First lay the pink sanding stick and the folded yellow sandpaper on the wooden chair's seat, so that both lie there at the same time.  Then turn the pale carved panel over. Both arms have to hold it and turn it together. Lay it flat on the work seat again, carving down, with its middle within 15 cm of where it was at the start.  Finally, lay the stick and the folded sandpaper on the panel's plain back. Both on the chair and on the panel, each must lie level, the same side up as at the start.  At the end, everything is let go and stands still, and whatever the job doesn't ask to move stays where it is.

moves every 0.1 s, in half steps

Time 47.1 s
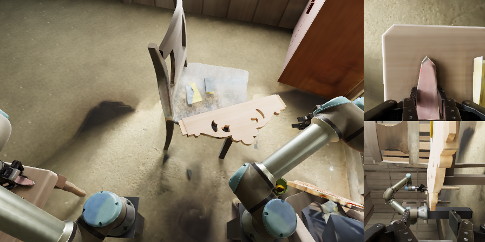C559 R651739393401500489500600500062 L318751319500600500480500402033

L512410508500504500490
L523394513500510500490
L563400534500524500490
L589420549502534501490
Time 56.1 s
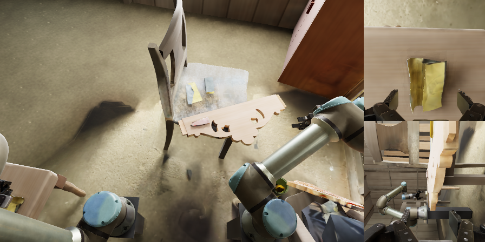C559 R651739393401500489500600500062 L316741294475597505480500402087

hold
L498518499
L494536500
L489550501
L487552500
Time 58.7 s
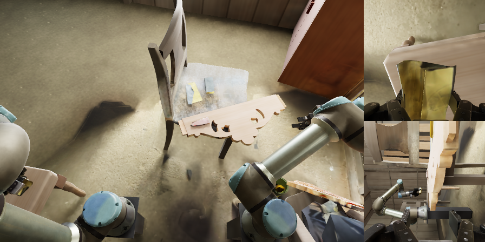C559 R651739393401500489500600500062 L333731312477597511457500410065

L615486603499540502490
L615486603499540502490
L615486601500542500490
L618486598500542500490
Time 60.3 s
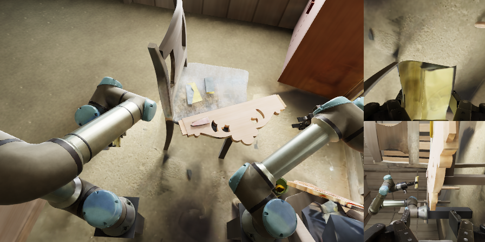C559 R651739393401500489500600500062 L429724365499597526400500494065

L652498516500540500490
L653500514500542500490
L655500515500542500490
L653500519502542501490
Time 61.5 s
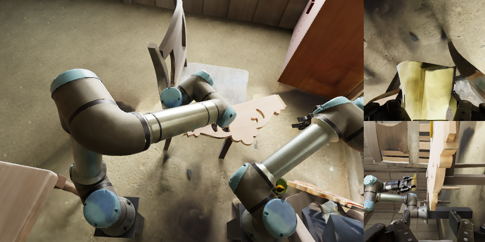C559 R651739393401500489500600500062 L511725380517596520425500566065

L643502557499542502490
L639502564499540502490
L637504566500542500490
L635504570500540500490
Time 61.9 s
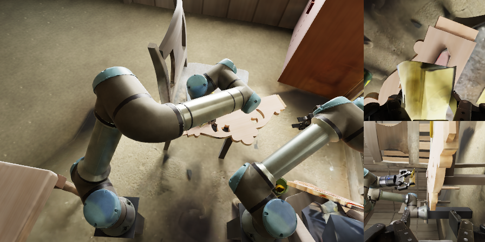C559 R651739393401500489500600500062 L536725392521597515444500583065

L635504570500540500490
L630512568500538500490
L625520564498538499490
L593550550500526500490
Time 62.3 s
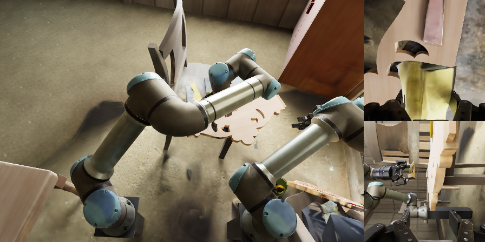C559 R651739393401500489500600500062 L559727404525596509466500594065

L568574536500516500490
L533584516
L522574511
L508548502
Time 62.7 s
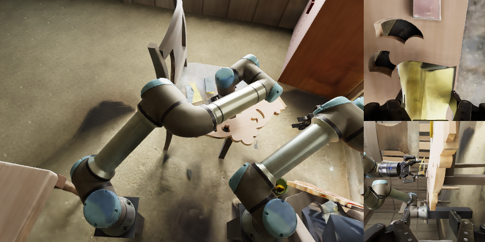C559 R651739393401500489500600500062 L566740408525596508470500595065

L502534501
L501512498499500502522
L501508498499500502522
L501500498500500500522
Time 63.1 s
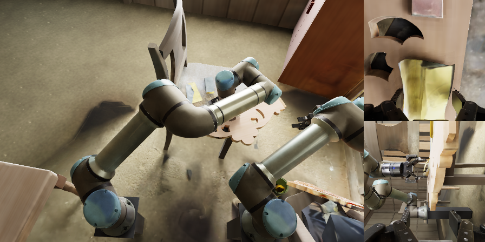C559 R651739393401500489500600500062 L566743408524597508470500595081

L500500500500500500513
hold
hold
hold
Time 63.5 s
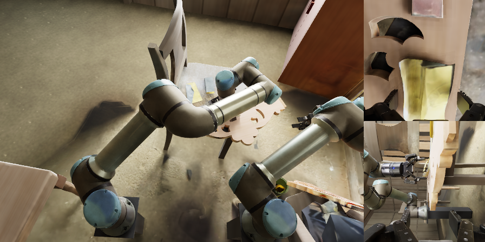C559 R651739393401500489500600500062 L566743408524597508470500595087

hold
hold
L494478498
L489456496
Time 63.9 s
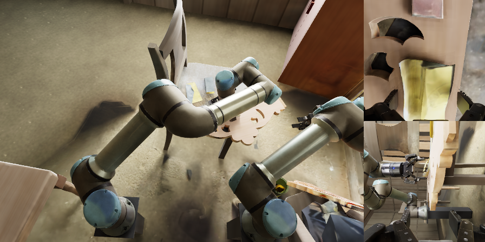C559 R651739393401500489500600500062 L566741407524597508470500595087

L476420490
L471404487
L458398472
L453404462
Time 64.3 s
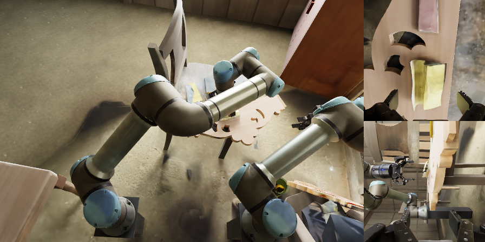C559 R651739393401500489500600500062 L560726404524597508470500595087

L454424458
L463438463
L479468479
L492484491
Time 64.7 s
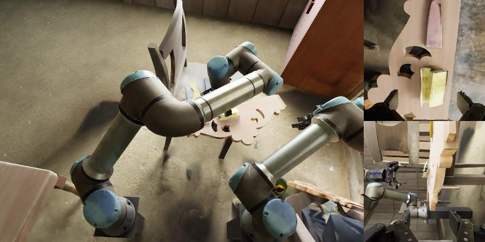C559 R651739393401500489500600500062 L554716398524597508470500595087

hold
hold
hold
hold
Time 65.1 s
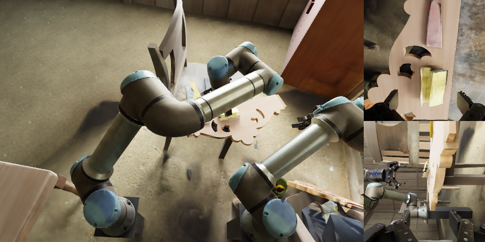C559 R651739393401500489500600500062 L554716398524597508470500595087

hold
hold
hold
hold
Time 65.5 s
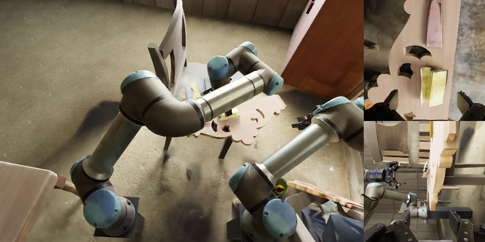C559 R651739393401500489500600500062 L554716398524597508470500595087

hold
hold
hold
hold
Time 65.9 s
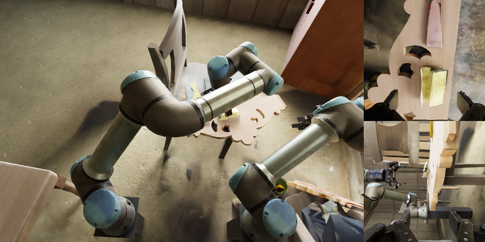C559 R651739393401500489500600500062 L554716398524597508470500595087

done
